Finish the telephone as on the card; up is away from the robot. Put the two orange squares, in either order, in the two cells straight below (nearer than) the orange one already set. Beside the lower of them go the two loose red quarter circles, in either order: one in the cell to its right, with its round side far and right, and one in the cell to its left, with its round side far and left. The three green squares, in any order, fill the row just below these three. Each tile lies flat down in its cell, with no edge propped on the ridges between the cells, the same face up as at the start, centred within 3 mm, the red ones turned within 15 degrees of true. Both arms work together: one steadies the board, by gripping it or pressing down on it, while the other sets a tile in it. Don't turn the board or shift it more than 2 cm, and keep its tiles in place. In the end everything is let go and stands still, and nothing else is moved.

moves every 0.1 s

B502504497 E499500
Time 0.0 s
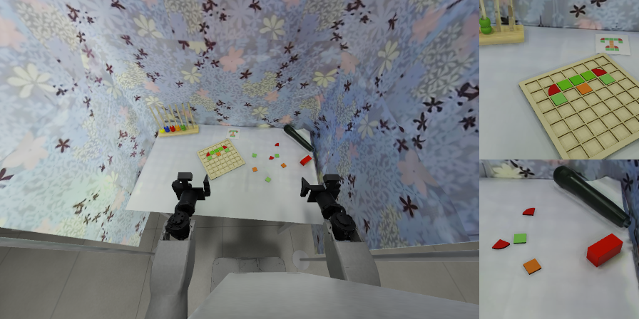C557 R578654325498537593600501501089e572642167 L455651327500534594600499500089e461642167 E500558

L501502499 B504509499
L501502499 B506513499
L501502499 B508517500
B509518500
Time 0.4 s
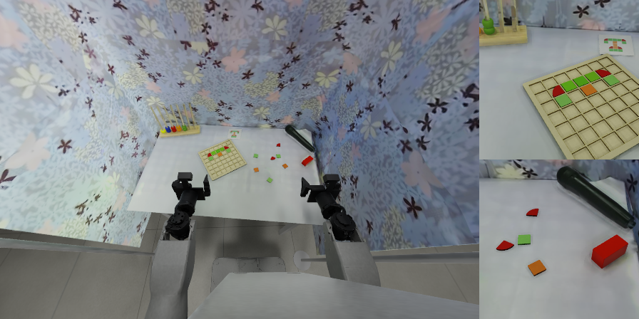C558 R577650319500537593600501499089e569638160 L455647322502534594600499498089e458638162 E500558

B509518500
B509518500
B509518500
B509518500
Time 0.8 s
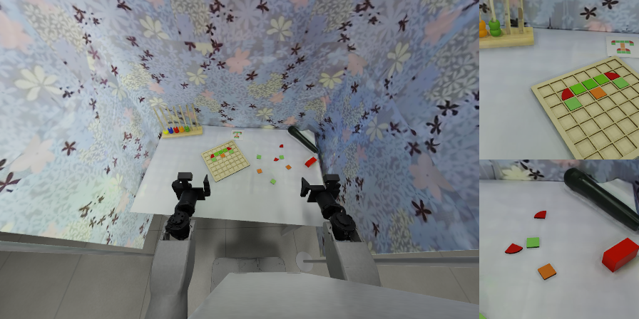C558 R576655322500537593600501499089e568643163 L454652325502534594600499498089e456643166 E500558

B509518500
B509518500
B508518500
B508518500
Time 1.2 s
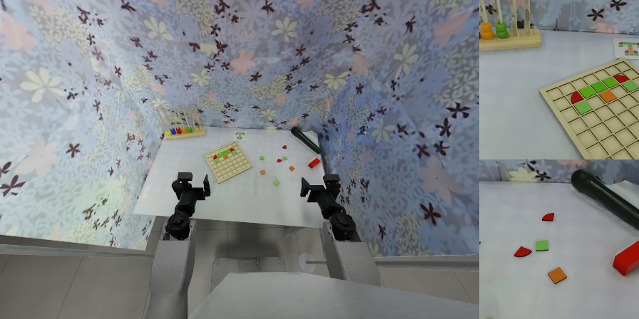C558 R579651319500537593600501500089e571639161 L457648323502534594600499498089e460639163 E500558

B509518500
B509518500
B509518500
B509518500
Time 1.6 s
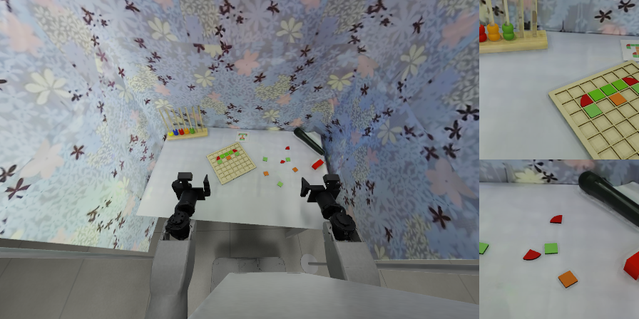C558 R575653326499537593600501501089e570642167 L453651327501534594600499500089e458642168 E500558

B509518500
B509518500
B509518500
B509518500
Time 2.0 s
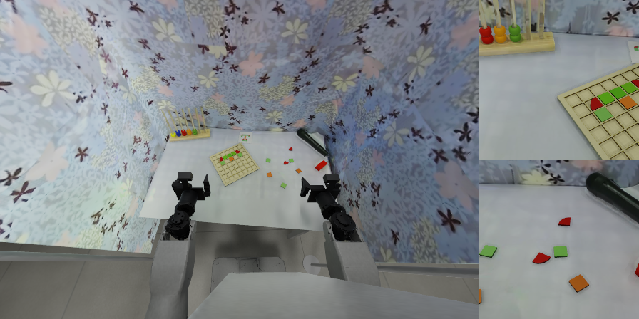C558 R577654325498537593600501502089e574642166 L455651325500534594600499501089e462642166 E500558

B509518500
B509518500
B509518500
B509518500
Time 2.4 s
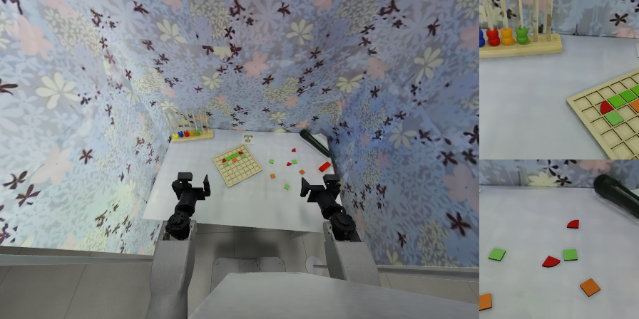C557 R575653327499537593600501501089e569641168 L453650329501534594600499499089e458642169 E500558

B509518500
B508518500
B508518500
B508518500
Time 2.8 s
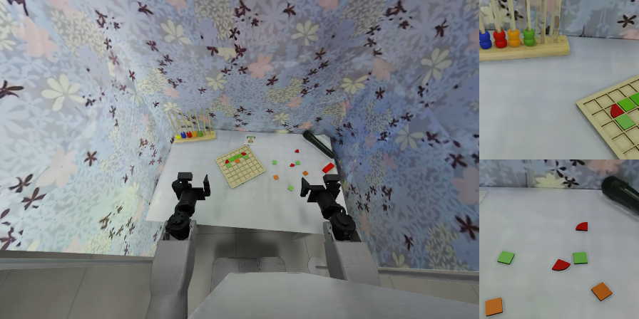C559 R575655320499537593600501501089e569643161 L453653322501534594600499499089e458644162 E500558

B509518500
B509518500
B509518500
B509518500
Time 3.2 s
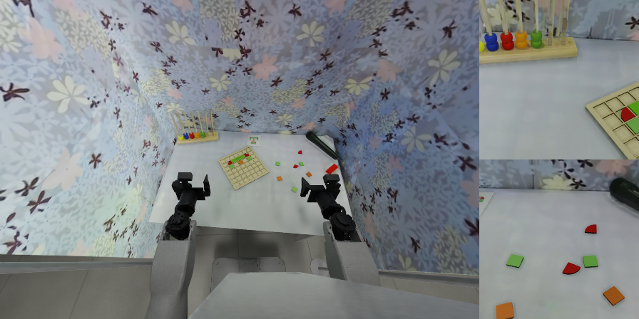C559 R575656319499537593600501500089e568645160 L452654322501534594600499499089e457645162 E500558

B509518500
B509518500
B509518500
B509518500
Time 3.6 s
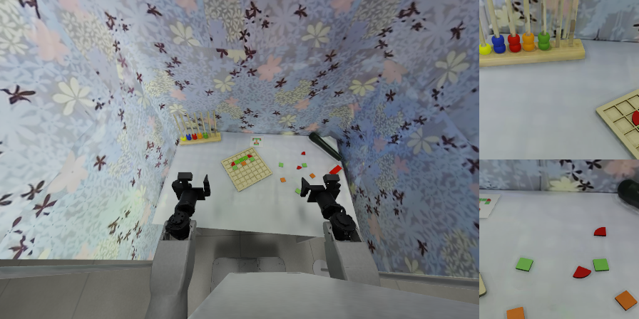C558 R573655321498537593600501501089e569643162 L451653322500534594600499500089e457644162 E500558

B509518500
B509518500
B509518500
B509518500
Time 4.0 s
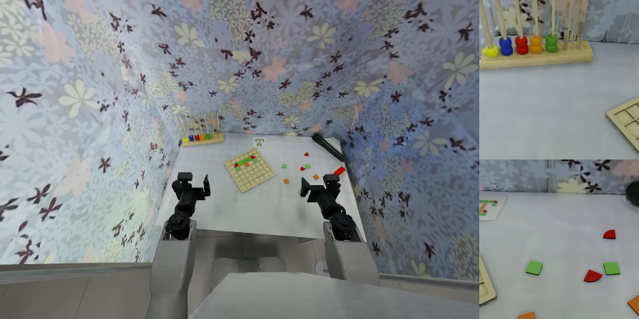C558 R575652322499537593600501500089e569640163 L453650324501534594600499499089e457641165 E500558

B509518500
B509518500
B509518500
B509518500
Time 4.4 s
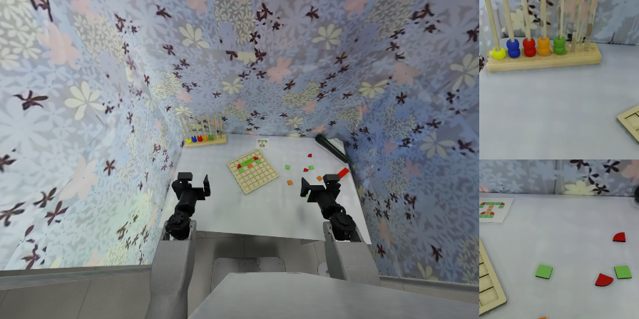C558 R575655322499537593600501501089e570643163 L453653324500534594600499500089e459644164 E500558

B509518500
B508518500
B508518500
B508518500
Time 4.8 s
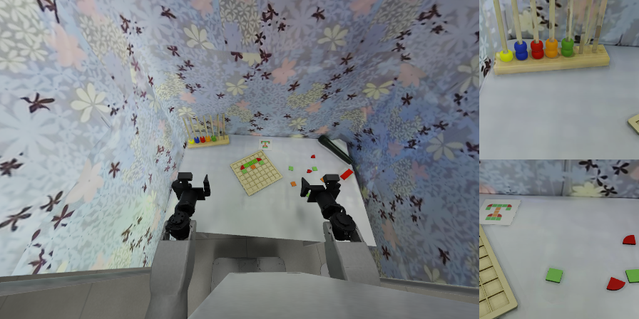C558 R573651323498537593600501502089e569639164 L451648324500534594600499500089e458640164 E500558

B509518500
B509518500
B509518500
B509518500
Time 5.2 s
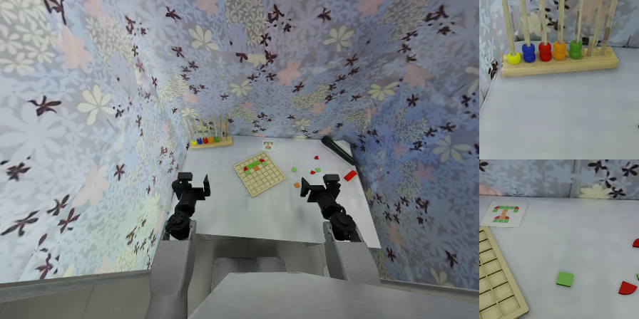C557 R577651326499537593600501501089e571639168 L455649328501534594600499500089e460640168 E500558

B509518500
B509518500
B509518500
B509518500
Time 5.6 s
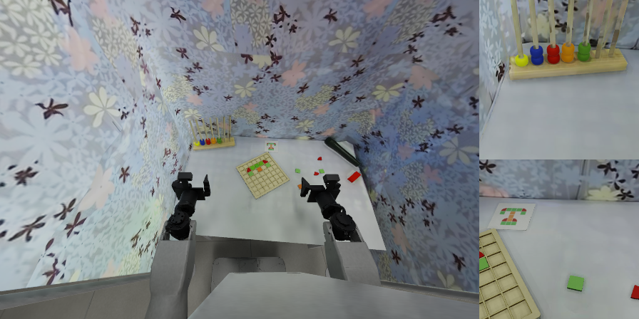C558 R576653325499537593600501501089e570641166 L454651327501534594600499499089e459642167 E500558

B507513500
B505509500
B503505500
hold
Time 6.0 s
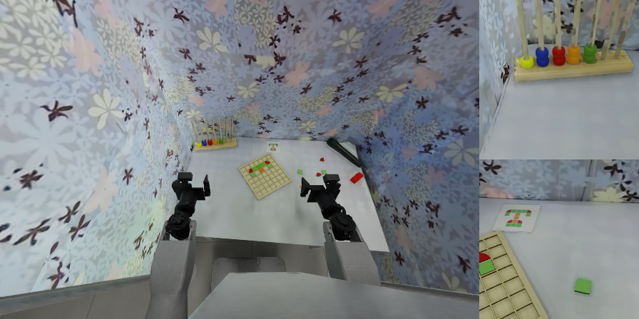C557 R578657325499537593600501501089e572645167 L455655327501534594600499500089e461646167 E500558

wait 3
R499500501e501500501
R495499504501497499500e503501503
R489499507501494498500e505503507
R482499512502492497500e509505511
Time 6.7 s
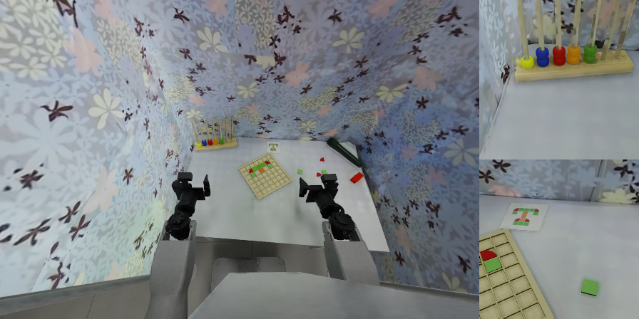C557 R575658326495537593600500506089e574646168 L455655327501534594600499500089e461646167 E500558

R477498516503489497500e513506515
R473498518503486496500e516507519
R471498518503485494500e518507521
R467499519503483493500e520508524
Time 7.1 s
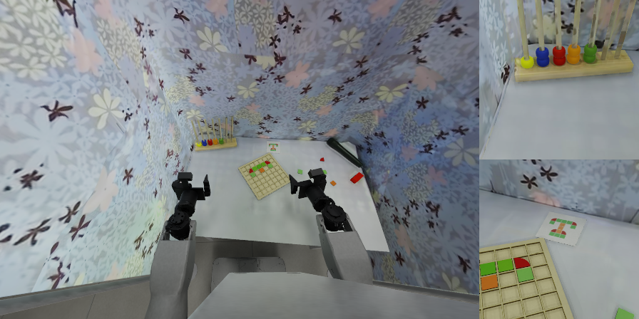C557 R563658332478534591597493525089e579648174 L455655327501534594600499500089e461646167 E500558

R464501518503481492500e522508527
R465504517502480491500e525507530
R466506515502478489500e527506532
R467508513501477488500e528505535
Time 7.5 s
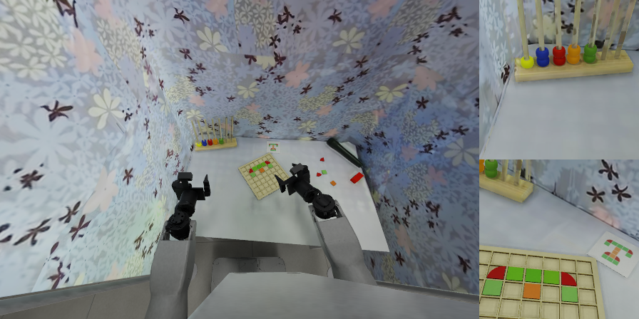C557 R547661337456537582583481553089e588651185 L455655327501534594600499500089e461646167 E500558

R471512511501477487500e529503536
R474516508500477485500e530501537
R481521506499477484500e530499537
R488524504498478483500e531497538
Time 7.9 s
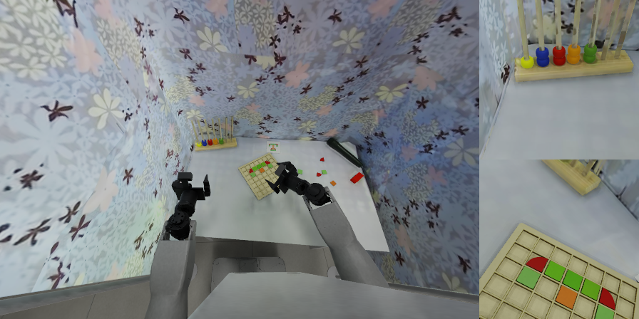C557 R536669338440549564556468577089e598651199 L455655327501534594600499500089e461646167 E500558

R497526503497479481500e531495538
R504528501496479480500e531492538
R513528501495480479500e530490537
R523529502494482479500e530488536
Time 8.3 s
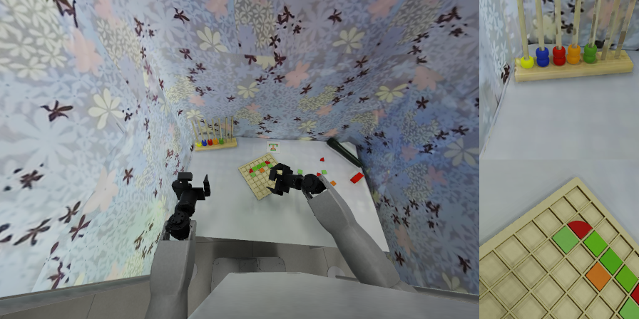C557 R537681336441569541521464591089e609648213 L455655327501534594600499500089e461646167 E500558

R531527502494484479500e529487534
R539525502493485478500e528485532
R545523502493487478500e527484530
R549519504493489478500e525483529
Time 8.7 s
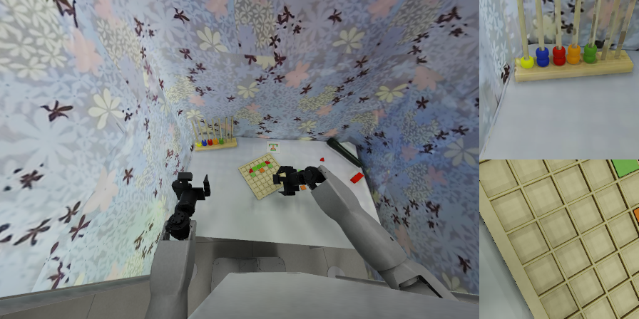C557 R551692335458588521492473596089e619643225 L455655327501534594600499500089e461646167 E500558

R552515504493490479500e524483526
R553510505493492480500e522483524
R552506505493494482500e520484521
R549503504494495483500e517485518
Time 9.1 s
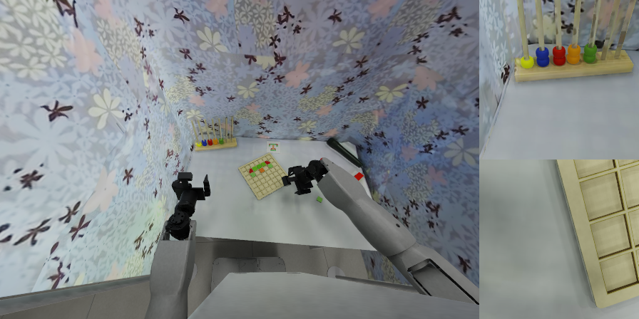C557 R568697335479597509477486596089e626638232 L455655327501534594600499500089e461646167 E500558

R545501504494496485500e515486515
R539499502495497488500e513488512
R532498503496498490500e511490509
R524498502497499492500e508492507
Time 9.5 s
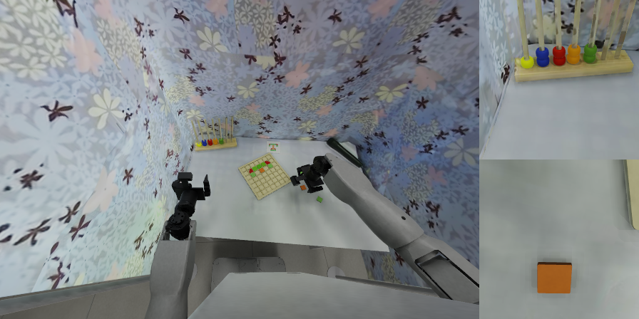C557 R585697336497600501471499596089e631633237 L455655327501534594600499500089e461646167 E500558

R514499502499499496500e505495504
R506499501e502498501
R502500500
hold
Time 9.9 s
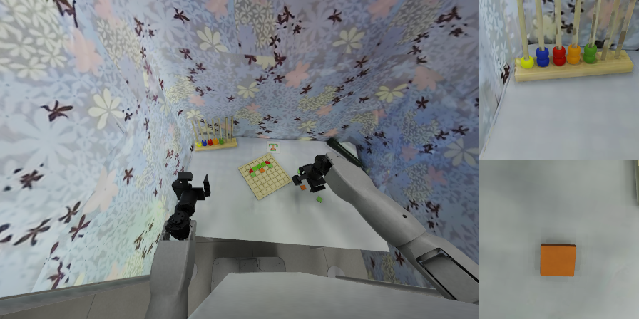C557 R587697336500600500470500595089e632632238 L455655327501534594600499500089e461646167 E500558

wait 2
L501501501e500501501
L505504505500502500500e500502505
L511510509499504500500e499504510
L517514515499507500500e499507516
L522516520499509501500e498509522
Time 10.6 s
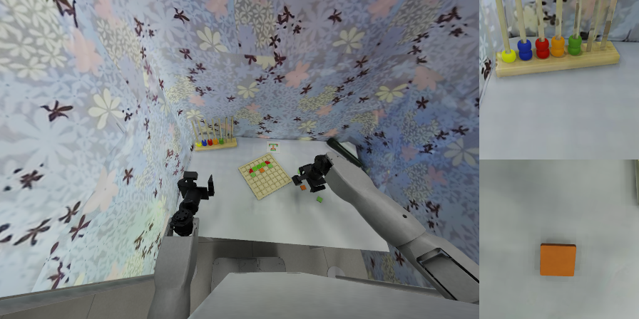C557 R587697336500600500470500595089e632632238 L460660330507536593600499493089e461648171 E500558

L524520524499510501500e497510526
L528522526498511501500e497510530
L531524527498512501500e497510533
L533525528498513502500e497510535
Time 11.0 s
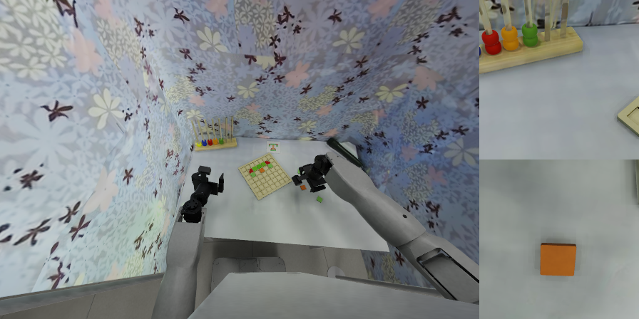C557 R587697336500600500470500595089e632632238 L472671339522539589597499477089e460651182 E500558

L534526528497514502500e497509537
L533527527497514503500e497508539
L532526527497514503500e496507540
L531525525496515503500e496506540
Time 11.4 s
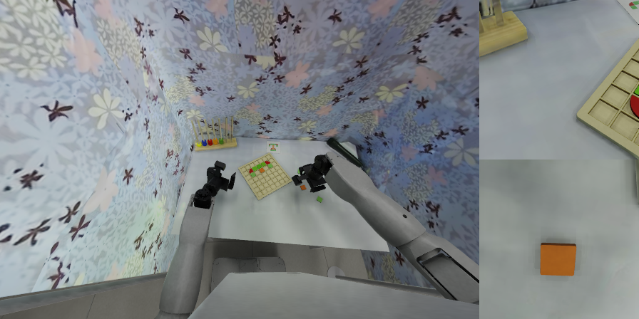C557 R587697336500600500470500595089e632632238 L487683348538545581590500457089e459654195 E500558

L528524523496514503500e496504539
L524522521497513503500e496503538
L522521518496513503500e496502535
L518520516496512504500e497500533
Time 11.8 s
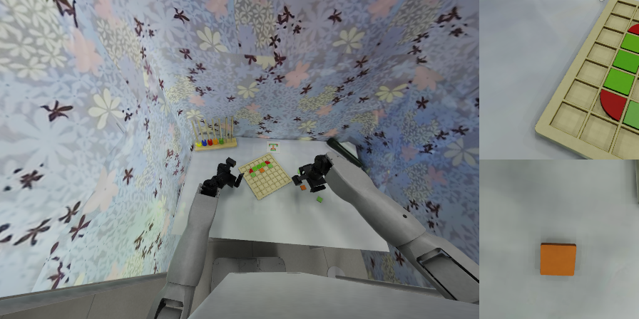C557 R587697336500600500470500595089e632632238 L497693355551552569580500441089e458655209 E500558

L514516515497510504500e497500530
L512513512497508503500e498499525
L509510509498507503500e498499520
L506508507498505502500e498499515
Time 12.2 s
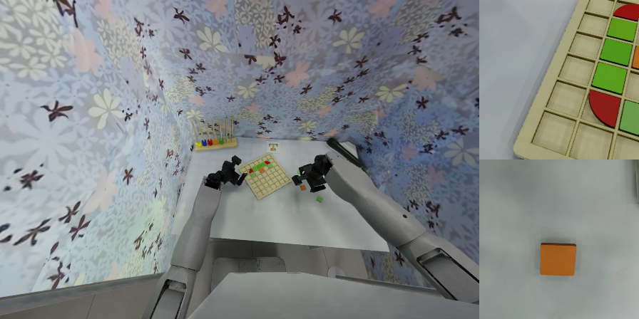C557 R587697336500600500470500595089e632632238 L502699358556557560573500432089e457655218 E500558

L502504505499503501500e498499510
L500501503e499500505
hold
hold
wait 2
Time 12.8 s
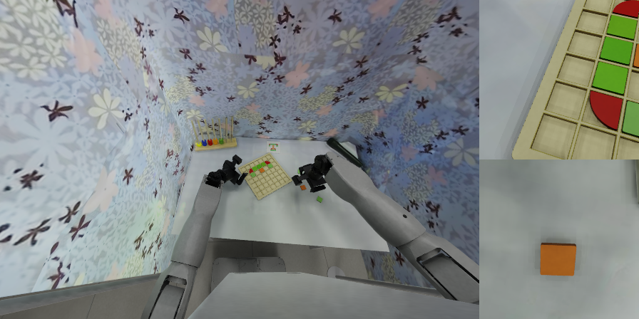C557 R587697336500600500470500595089e632632238 L503699359557557559572499431089e457655220 E500558

R500502499500501500460 L501501503500500500460
R501504500500501500460 L501503506500500500460
R501507500500502500475 L503505509500500500460
R501508500499502500495 L504506511501500500460
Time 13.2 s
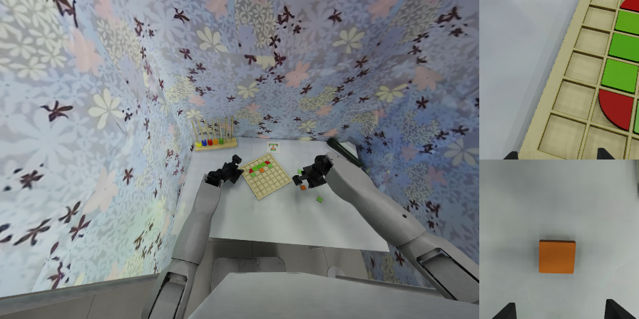C557 R588698337500600500471500596047e632632238 L502701361557558559572500431031e457655222 E500558

R500508499e502497503 L504508511501500500460
R498508499500502500500e503497503 L505509510500500500476
R499507499 L504509509
R503504502500503500500 L504507508
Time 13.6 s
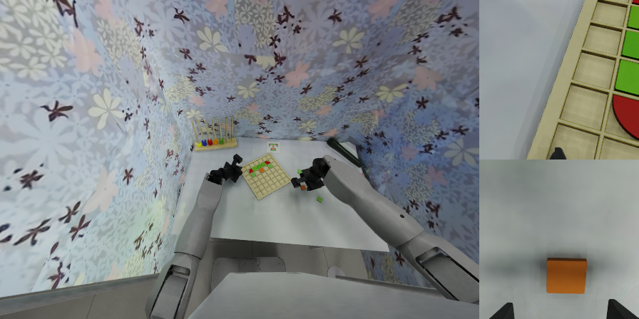C557 R587702335500600499472501596048e632632238 L503705364557558558572499430000e458654226 E500558

R502507502 L503506506
R500511502 L502506503
R499509501 L501504502
R497504500 L501504500
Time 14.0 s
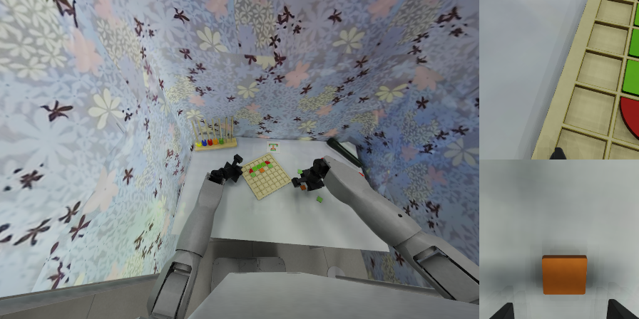C557 R589705336501600499475501597048e632632239 L504707365557558558572500430000e459654227 E500558

R497501500 L500506499
R498500500e503497502 L499509498
R498500500e504496502 L498511497
L498510497
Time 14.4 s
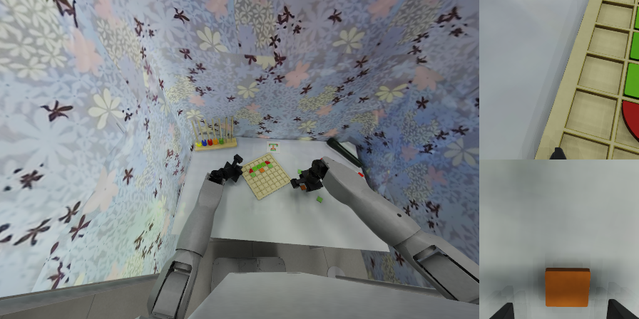C557 R588705335500600499474501596048e632632239 L504707366558556559571501430000e459654228 E500558

R501499502 L497511496
L496513495
L496513496
L496512496
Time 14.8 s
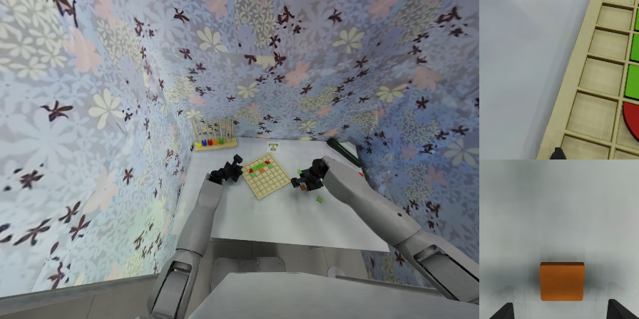C557 R588705336500600499474501597048e632632239 L504707366559555560571501430000e459654228 E500558

L496512495498499502500
L496512495498499502500
L497512495498499502500
L497512495497498501500
L497512495497499501500
L497512495497499502500
L496512495497499502500
L497512495498498502500
L497512495498498502500
L496511496498499502500
L496511495498499502500
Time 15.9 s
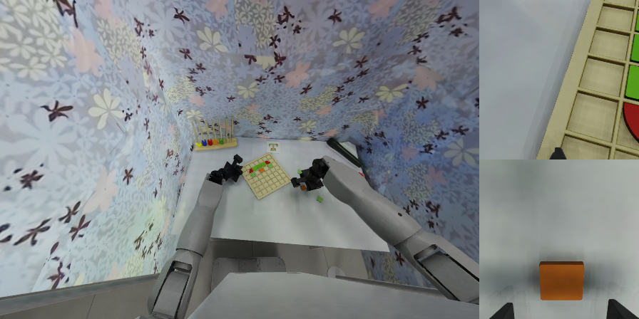C557 R588705336500600499474501597048e632632239 L504707366558555560571501430000e459654228 E500558

L497511495497499502500
L497511495497499501500
R496506499 L497511495498499501500
R492512500 L497511495498499502500
R494513499 L497511495497499502500
R494511499 L497511495497499502500
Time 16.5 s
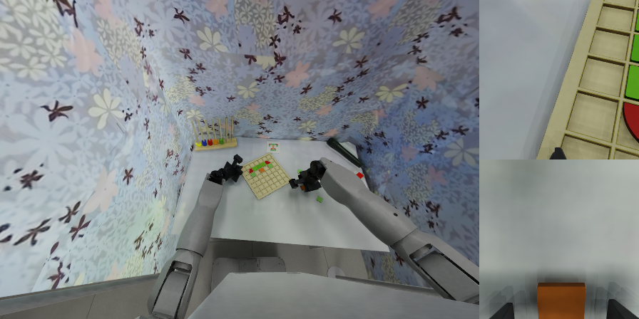C557 R586708336500600499474501597048e631633240 L504707366558555560571501430000e459654228 E500558

R498508500 L497511495497499502500
R500507500 L497511495498499502500
R500505500 L497511495497499502500
R499503500 L497511495497499502500
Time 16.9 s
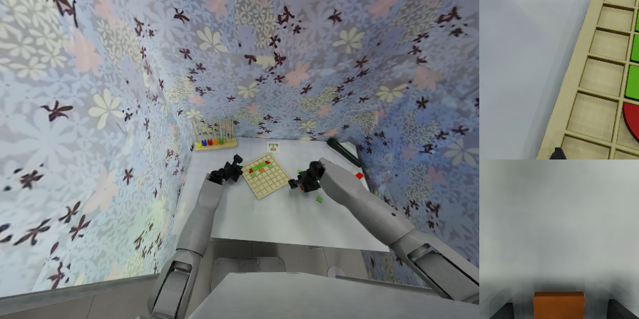C557 R586710336500600499475501597049e630633240 L504707366558555560571501430000e459654228 E500558

R499503500500500500468 L497511495498499502500
R499502500501500500468 L497511495498499501500
R498502502502500500480 L497511495497499502500
R498501503502500500494 L497511495497499502500
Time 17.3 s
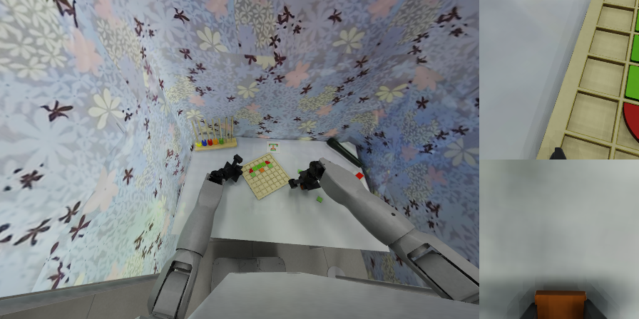C557 R587710337500600500475500597023e630633240 L504707366559555560571501430000e459654228 E500558

R498501499500500500494 L496511495497499502500
R499501499500500500494 L497511495497499502500
R497488500500499500504 L497511495497499502500
R495476501 L497511495498499502500
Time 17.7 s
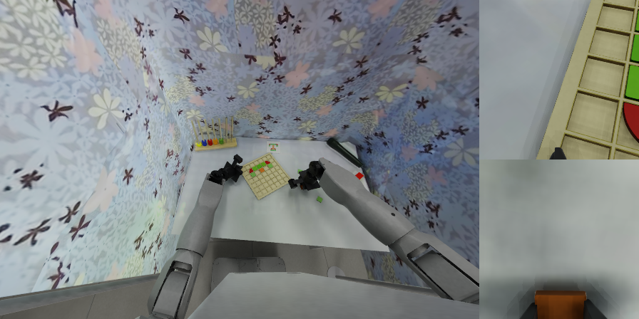C557 R586709337500600500475500597023e630633240 L504707366559555560571501430000e459654228 E500558

R484474506500498500500 L497511495498499502500
R476480511500497500500 L497511495497499502500
R472483515500496500500 L497511495497499501500
R464489514500496500500 L497511495498499501500
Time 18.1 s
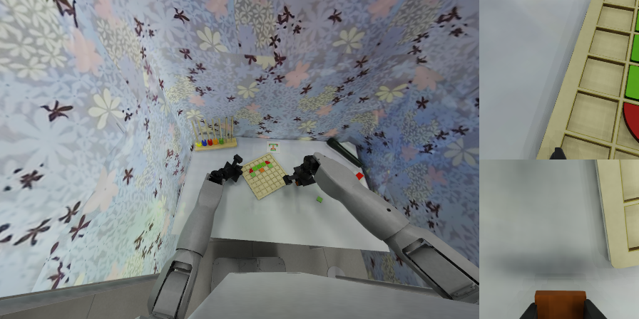C557 R576702340500600500470500595023e627633245 L504707366559555560571501430000e459654228 E500558

R464495514500496500500 L497511495498499502500
R463497515500496500500e482501525 L497511495497499502500
R478497509e492497518 L497511495497499502500
R479494512500498500500 L497511495497499502500
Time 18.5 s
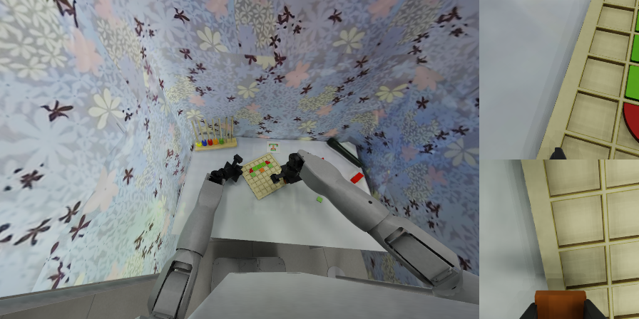C557 R563702343500600500464500593023e619635252 L504707366559555560571501430000e459654228 E500558

R478494517500498500500 L497511495498499502500
R469497516500497500500 L497511495
R472496510 L497511495498499502500
R473498508500497500500 L497511495498499502500
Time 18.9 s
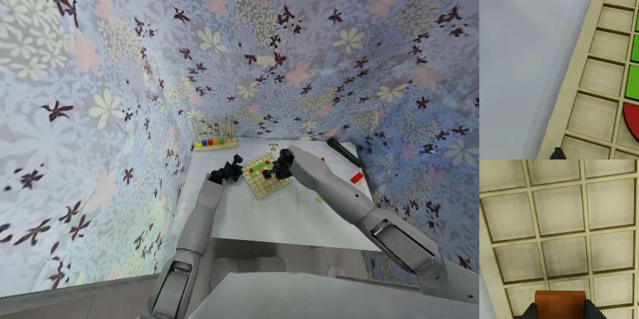C557 R553701348499600500462499593023e613636257 L504707366559555560571501430000e459654228 E500558

R477501510499497499500e486496519 L497511495498499501500
R478502510499496499500e486495520 L497511495498499502500
R483496510 L497511495498499502500
R486497510501498501500 L497511495497499502500
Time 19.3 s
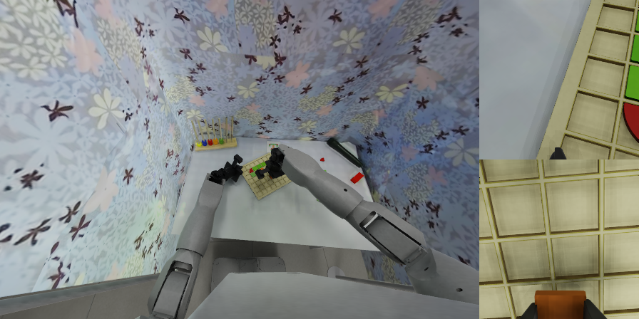C557 R544703350500600500458500591023e607635263 L504707366559554560571501430000e459654228 E500558

R489502507500498500500 L497511495497499502500
R492504505500498499500 L497511494497499502500
R491502503500497499500 L497511495497499502500
R492501503e497496509 L497511495498499502500
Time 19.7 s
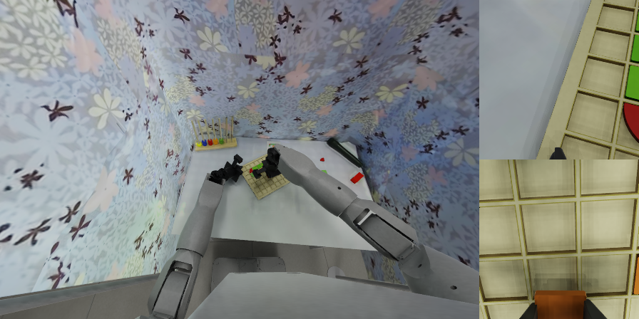C557 R541705352500600500455500589023e604635265 L504707366559554560571501430000e459654228 E500558

R496499504e500495508 L497511495498499502500
R499498505500499500500 L497511495497499502500
R499500505 L497511495497499502500
R497502504499498500500 L497511494498499502500
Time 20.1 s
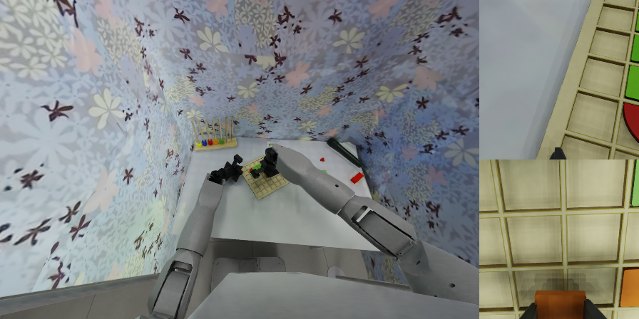C557 R539706353500600500453500589023e603634267 L504707366559554560571501430000e459654228 E500558

R495501502 L497511495498499502500
R496498502 L497511495497499502500
R499498501 L497511495497499502500
R501498501 L497511495498499502500
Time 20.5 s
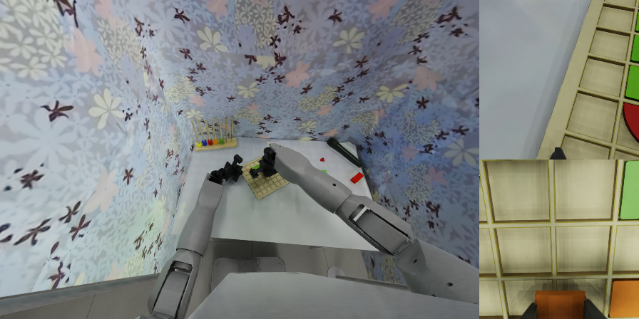C557 R538706354500600500452500588023e601634268 L504707366559554560571501430000e459654228 E500558

R502498500 L497511494498499502500
R502498500 L497511495497499502500
R502499500 L497511495497499501500
L497511495498499501500
L497511495498499502500
L497511494497499502500
L497511494497499502500
L497511495497499502500
L497511495497499502500
L497511495497499502500
L497511495498499502500
L497511494498499502500
R498501502e497500502 L497511495497499502500
R495504507500498500500e492499506 L497511495497499502500
R493505509e490499507 L497511494497499502500
R493502506e492500505 L497511495498499502500
R494499502 L497511495498499502500
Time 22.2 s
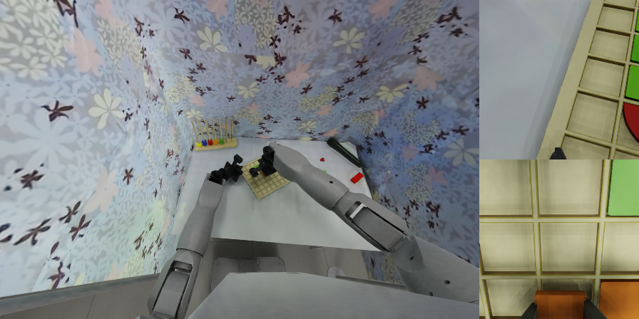C557 R537707356501600499451501587023e599634270 L504707366559554560571501430000e459654228 E500558

R497499500 L497511495497499502500
R498500500 L497511495497499501500
L497511494497499502500
L497511494498499502500
L497511495498499502500
L497511495497499501500
L497511495497499502500
L497511495498499502500
L497511495498499502500
L497511495497499502500
L497511495497499502500
L497511494498499502500
R499500500e499500500 L497511494498499502500
R498500501e499500501 L497511495497499502500
